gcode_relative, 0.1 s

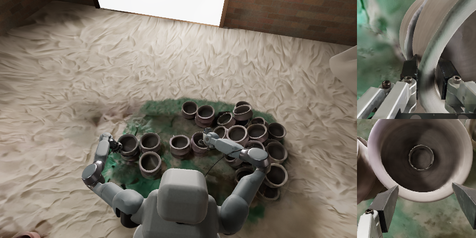R 611 -160 257, 37 6 -93, 17 -99 0, 65. L 508 538 164, 14 -11 -98, 83 -53 17, 18. Camera -100 12 1626, 56 4 -83, 9 -100 1

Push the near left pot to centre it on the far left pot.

T1 G91 G1 X0.0 Y0.0 Z0.0 A0.0 B0.0 C0.0 S65.9
T2 G91 G1 X-1.0 Y-1.5 Z-0.5 A0.0 B0.0 C0.0 S4.4
